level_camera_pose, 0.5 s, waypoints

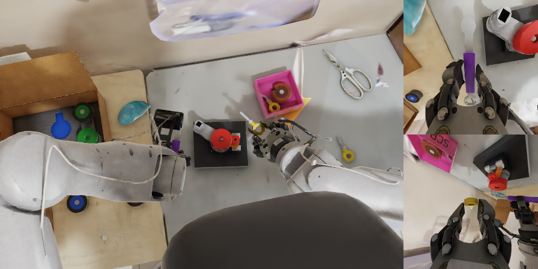R 139 926 237, -32 74 59, -67 26 -69, 29. L -72 1009 189, 5 94 34, 99 0 -14, 24. Camera 1088, 0 97 23, 100 0 0
R535732309468574559433526431029 L482752297505594534599500486024

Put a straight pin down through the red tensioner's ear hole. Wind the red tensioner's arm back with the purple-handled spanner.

R532733307463568563498567426000 L483745298510594533596500471000
